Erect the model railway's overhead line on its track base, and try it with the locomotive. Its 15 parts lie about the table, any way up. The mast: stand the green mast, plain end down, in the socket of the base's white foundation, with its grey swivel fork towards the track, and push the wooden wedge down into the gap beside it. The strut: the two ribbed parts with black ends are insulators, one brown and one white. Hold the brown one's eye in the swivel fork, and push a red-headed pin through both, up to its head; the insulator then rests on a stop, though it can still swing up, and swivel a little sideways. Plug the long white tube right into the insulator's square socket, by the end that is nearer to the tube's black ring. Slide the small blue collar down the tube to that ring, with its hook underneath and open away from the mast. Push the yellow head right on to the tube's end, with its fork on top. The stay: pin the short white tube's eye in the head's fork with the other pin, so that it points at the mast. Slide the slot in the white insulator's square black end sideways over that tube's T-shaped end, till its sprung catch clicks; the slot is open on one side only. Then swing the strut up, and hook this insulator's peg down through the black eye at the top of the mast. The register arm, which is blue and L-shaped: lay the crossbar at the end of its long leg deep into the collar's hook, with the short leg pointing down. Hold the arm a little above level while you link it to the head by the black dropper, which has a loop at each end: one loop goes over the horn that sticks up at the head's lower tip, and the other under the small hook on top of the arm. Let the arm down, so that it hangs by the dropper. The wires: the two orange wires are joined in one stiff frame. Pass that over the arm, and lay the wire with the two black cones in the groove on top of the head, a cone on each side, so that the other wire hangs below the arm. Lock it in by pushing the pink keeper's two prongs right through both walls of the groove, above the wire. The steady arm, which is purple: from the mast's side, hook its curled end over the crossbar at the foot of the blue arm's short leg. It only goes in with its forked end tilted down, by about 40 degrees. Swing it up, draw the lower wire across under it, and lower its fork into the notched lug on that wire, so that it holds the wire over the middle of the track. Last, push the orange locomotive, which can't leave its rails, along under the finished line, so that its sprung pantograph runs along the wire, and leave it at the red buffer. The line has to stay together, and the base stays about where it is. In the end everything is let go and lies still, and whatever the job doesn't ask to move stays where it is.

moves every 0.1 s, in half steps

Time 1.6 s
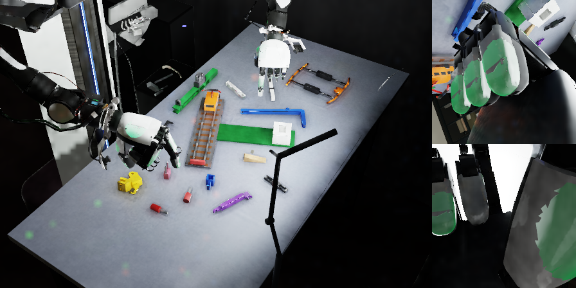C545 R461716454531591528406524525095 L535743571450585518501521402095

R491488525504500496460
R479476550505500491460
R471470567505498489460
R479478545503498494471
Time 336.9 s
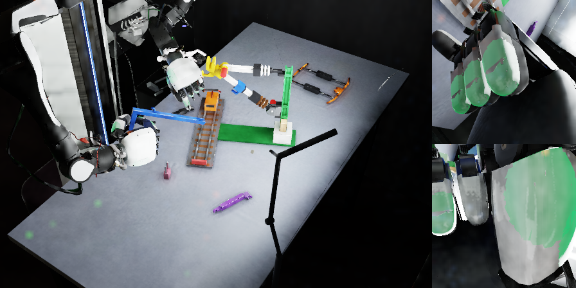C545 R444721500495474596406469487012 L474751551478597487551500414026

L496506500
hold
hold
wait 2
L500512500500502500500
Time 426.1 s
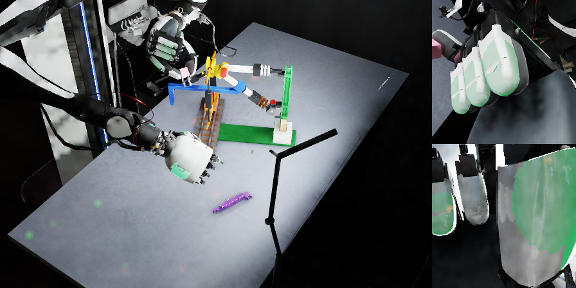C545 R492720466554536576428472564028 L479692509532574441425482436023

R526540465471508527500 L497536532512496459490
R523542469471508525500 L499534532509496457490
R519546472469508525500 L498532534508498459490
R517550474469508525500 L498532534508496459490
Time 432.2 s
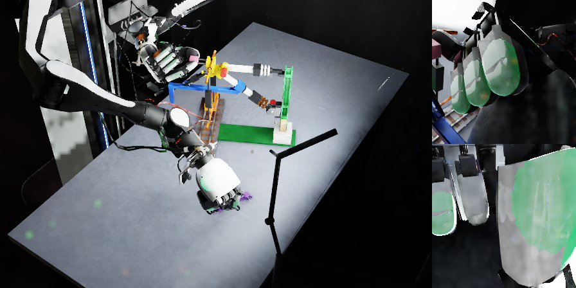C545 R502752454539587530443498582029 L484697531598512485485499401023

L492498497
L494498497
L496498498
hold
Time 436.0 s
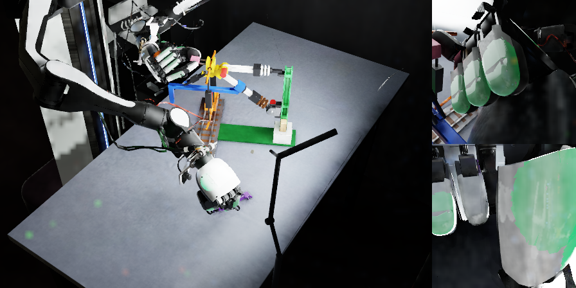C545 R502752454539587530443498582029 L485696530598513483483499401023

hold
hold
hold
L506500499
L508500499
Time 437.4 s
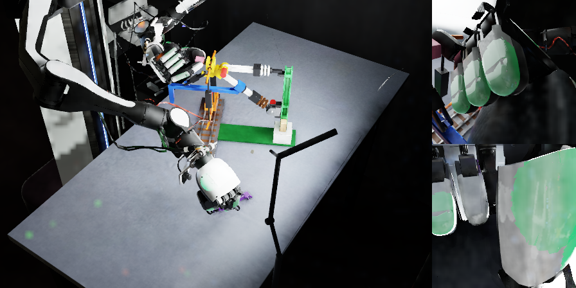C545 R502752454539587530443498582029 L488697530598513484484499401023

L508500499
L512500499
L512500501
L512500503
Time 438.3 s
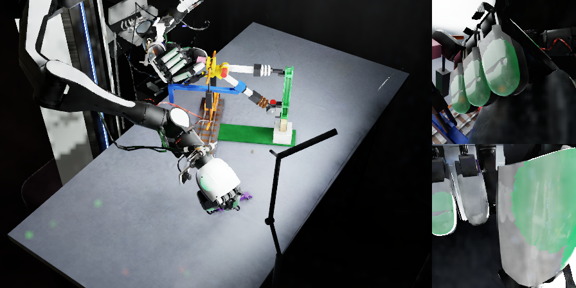C545 R502752454539587530443498582029 L489696529598513482482499402023

L504500502
L504500502
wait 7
L502500500
L504500500
hold
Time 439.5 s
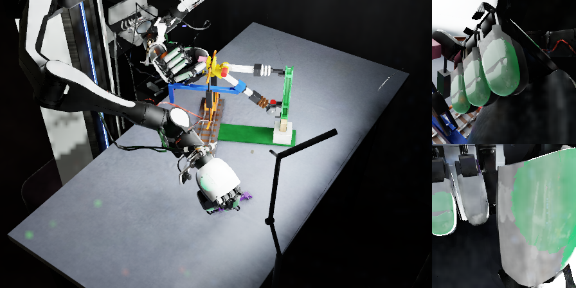C545 R502752454539587530443498582029 L491696530598513483483499401023

hold
hold
hold
hold
L498500498502500500520
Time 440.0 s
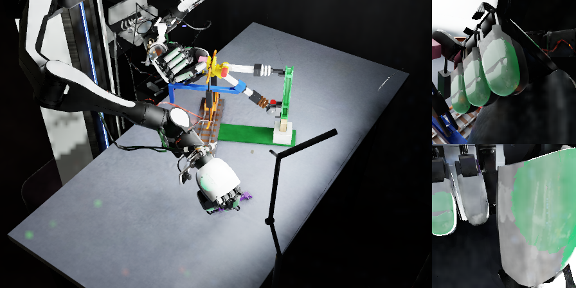C545 R502752454539587530443498582029 L491696530598512483483499401023

L500500500502500500520
L500502500500500500513
L496500498500500500509
L496500498500500500507
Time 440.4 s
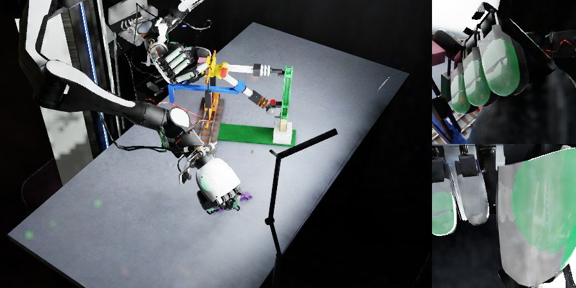C545 R502752454539587530443498582029 L491696530598512484484500401031

L496500498500500500506
L498500500500500500505
L498500498500500500505
hold
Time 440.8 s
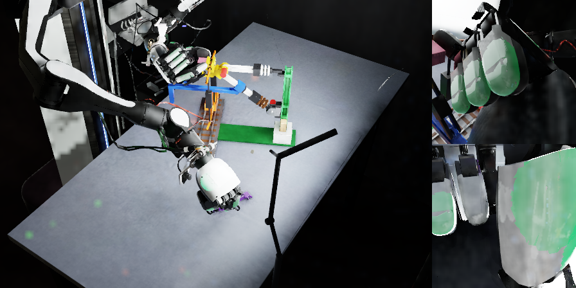C545 R502752454539587530443498582029 L491696530598512485485500401033

hold
hold
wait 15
R498478500497500506500 L500486500
R496454502491498511500 L502474500
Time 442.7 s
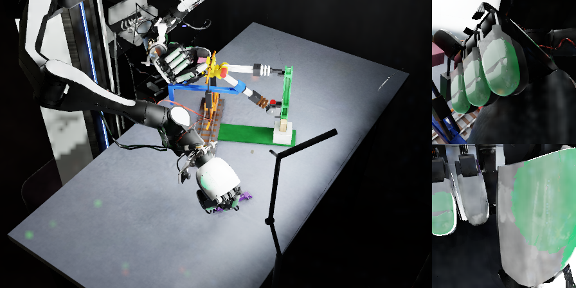C545 R501750454536589527443498582029 L491695529598512485485500401033

R504484502498500498500 L504460502
R506530503509502487500 L506452501
R494544501508502495500 L507448509507508491500
R492522497 L506446517516516482500
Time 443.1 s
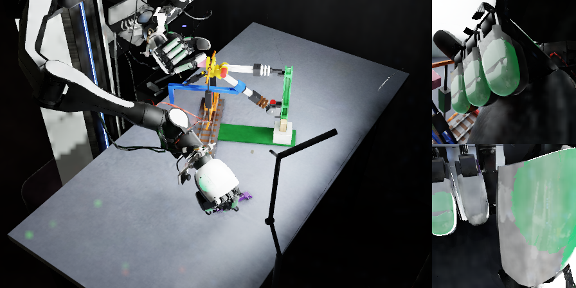C545 R501752454540587529444498583029 L490687529598510480480503402033

L501464528524520477500
R504498504 L502478534526518475500
L493494533529520475500
R502502504 L489504531532520476500
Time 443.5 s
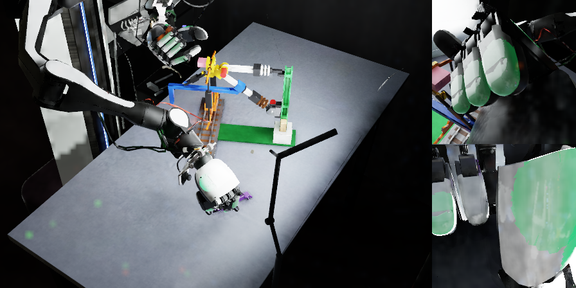C545 R501752454540587529444498583029 L488684533594502466467522408033

L483514532534520482500
L482520534535518486500
L480532536537516492500
L480542538540514496500
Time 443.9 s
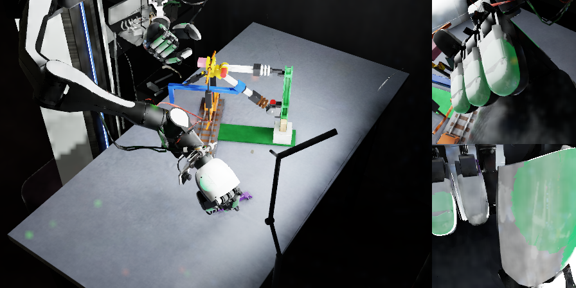C545 R502752454540587529444498583029 L482690538589506454456543421033

L482550540539508506500
L484554542538504514500
L488556541534498520500
L490556541531494525500
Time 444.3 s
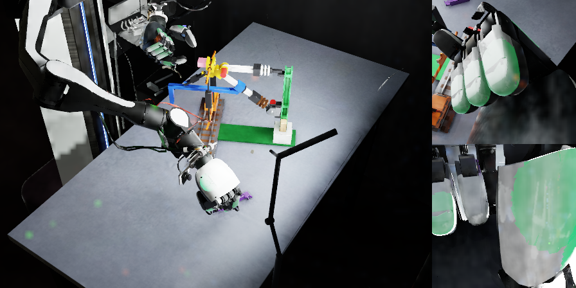C545 R502752454540587529444498583029 L479700545586527456449554433033

L492554539525490529500
L490550535523488530500
L489548531521488530500
L489550529520486532500
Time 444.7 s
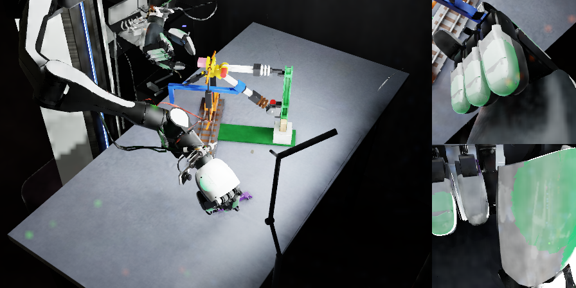C545 R502752454540587529444498583029 L477711552580551469443552437033

L489546527516486533500
L487548528516484535500
L488546523515488531500
L488548523518486532500
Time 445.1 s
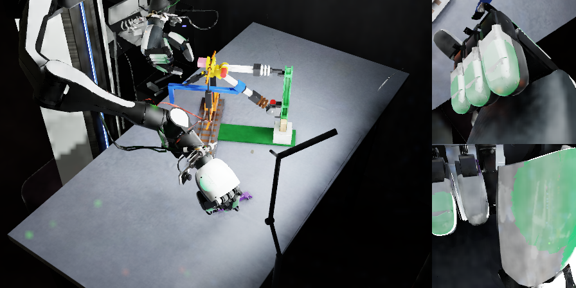C545 R502752454540587529444498583029 L475720557569571485439545435033

L488546519515486531500
L486548520516484533500
L486548518516486535500
L484546518516486535500
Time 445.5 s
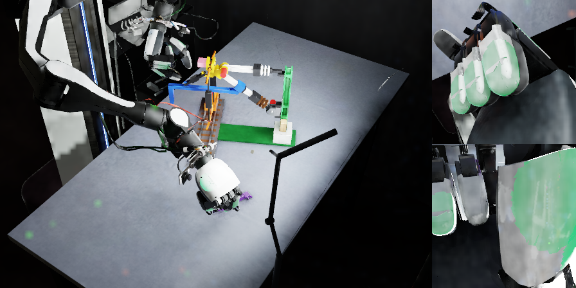C545 R502752454540587529444498583029 L473729562551586501437539432033

L488542515516486533500
L488542515518486532500
L489542513518488532500
L489540513518488532500
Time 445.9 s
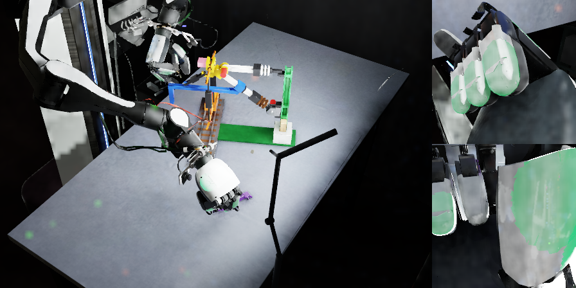C545 R502752454540587529444498583029 L471737565531594516437533430033

L491538513520486532500
L492536515522486534500
L497530510521490530500
L499528510521490530500
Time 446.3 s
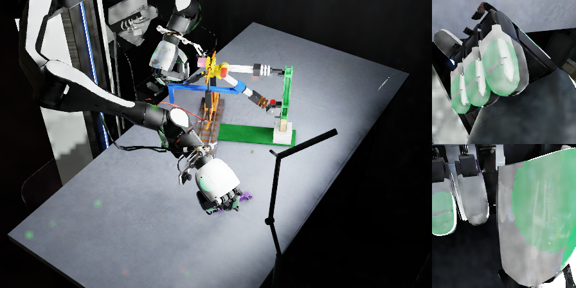C545 R502752454540587529444498583029 L469744569506594533438530427033

L505526510521492528500
L505524513523488530500
L509518513523490526500
L509514513522492522500
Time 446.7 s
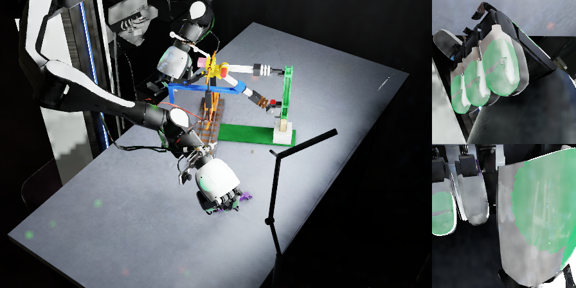C545 R502752454540587529444498583029 L471747572485587547439530426033

L509510509516496516500
L509508507513496513500
L507504509515496512500
L509504509515496512500
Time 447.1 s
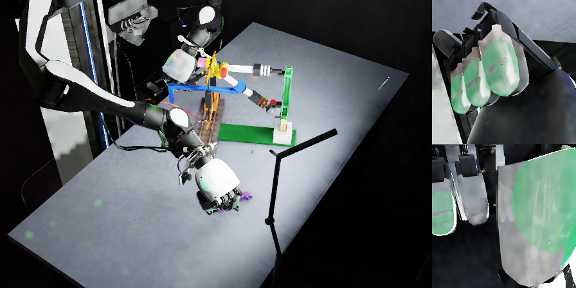C545 R502752454540587529444498583029 L472748574475579555439532427033

L511504509513496513500
L509504505509498507500
L502502502
hold
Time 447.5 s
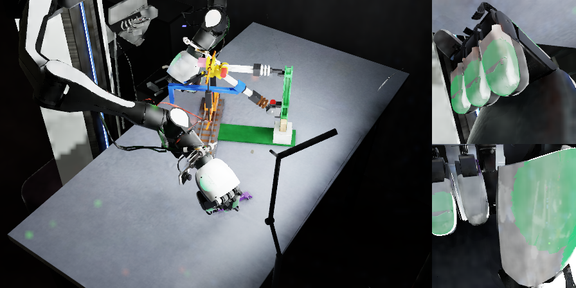C545 R502752454540587529444498583029 L474749574471576559440533428033

hold
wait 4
R502510502
R502520504
R505522506
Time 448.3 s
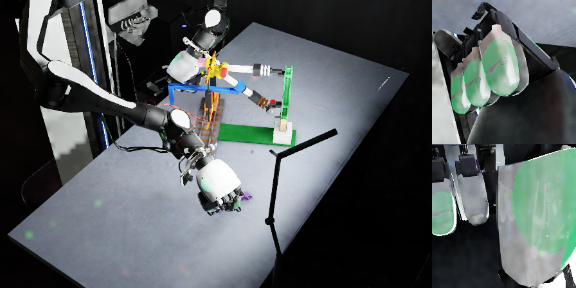C545 R502753454541587529444499583029 L474749575471575559439533428033

R503522506
R503518506
R502514504
R502514504
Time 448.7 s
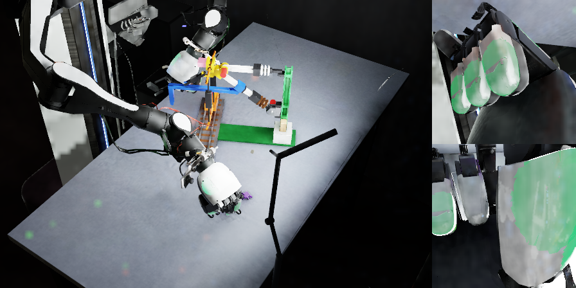C545 R503757455541587529444498583029 L474749575471575559439533428033

R504514504
R502512504
R500508502
R500504502
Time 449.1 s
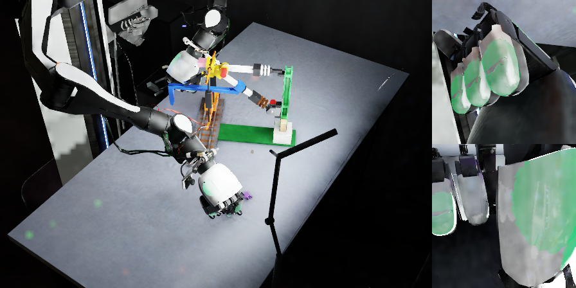C545 R503758455541587529444499583029 L474749575471575559439533428033

R498504502
R498504502
R498504502
R498504502
R498504502
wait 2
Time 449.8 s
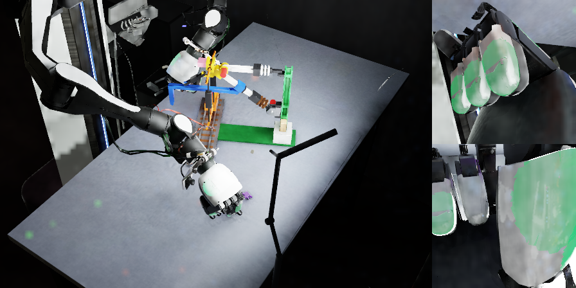C545 R504758455541587528444499583029 L474749575471575559439533428033

R500506500500502502469
R500508502500502502469
R498508502500500502483
R498508498498500500494
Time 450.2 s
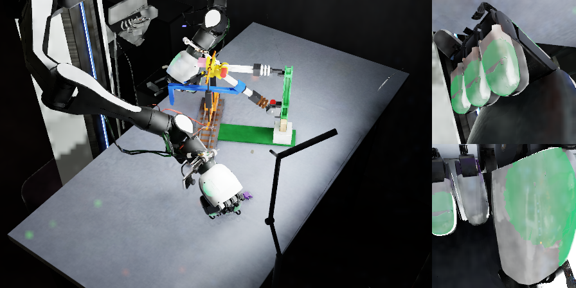C545 R504758455541587529445498583011 L474749575471575559439533428033

R498506498500500500494
R498506498500500502494
R498506498
R498506498
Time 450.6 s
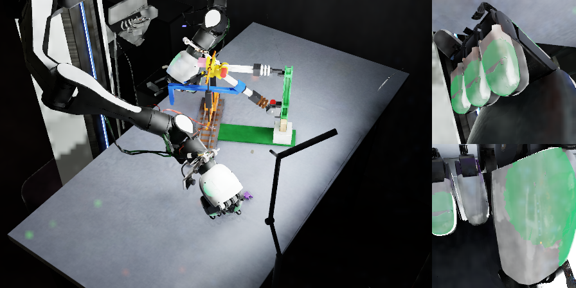C545 R504758455541587529445498583011 L474749575471575559439533428033

R498506498
R498506498
R498506498
R498506498
R498506498
R498506498
R498506498
R498506498
R498506498
R498506498
R498506498
R496482498
R496458496
R492430503508508497494
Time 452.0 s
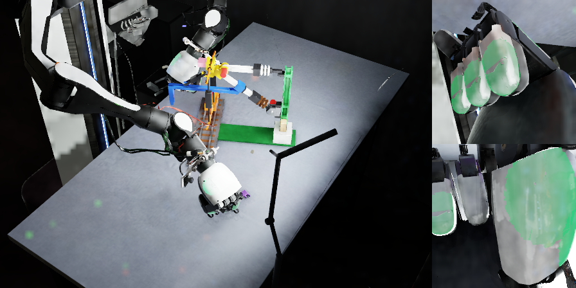C545 R502756457538587530445495583011 L474749575471575559439533428033

R492408505515516494494
R487422511524522495494
R480446518528526497494
R477466527530526499494
